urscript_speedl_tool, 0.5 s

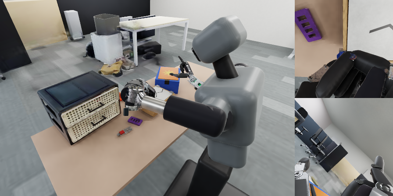R 184 438 982, -89 -35 28, 45 -73 52, 104, tips 23 -34 158, 11 101 145, -2 34 79, -16 33 80, -26 24 71. L 23 582 729, 16 98 -14, 66 0 75, 12, tips -24 31 159, -10 53 146, 2 34 81, 17 33 81, 27 23 72. Camera 679, 0 59 81, 100 0 0

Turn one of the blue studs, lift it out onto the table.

speedl(in_tool([0.000, 0.000, 0.000, 0.00, 0.00, 0.00]), a=5) # right
rq_move(0) # right
set_thumb([0.000, 0.000, 0.000]) # right
set_index([0.000, 0.000, 0.000]) # right
set_middle([0.000, 0.000, 0.000]) # right
set_ring([0.000, 0.000, 0.000]) # right
set_little([0.000, 0.000, 0.000]) # right
speedl(in_tool([0.000, 0.000, -0.007, 0.00, 0.00, 0.00]), a=5) # left
rq_move(255) # left
set_thumb([0.000, 0.000, 0.000]) # left
set_index([0.000, 0.000, 0.000]) # left
set_middle([0.000, 0.000, 0.000]) # left
set_ring([0.000, 0.000, 0.000]) # left
set_little([0.000, 0.000, 0.000]) # left
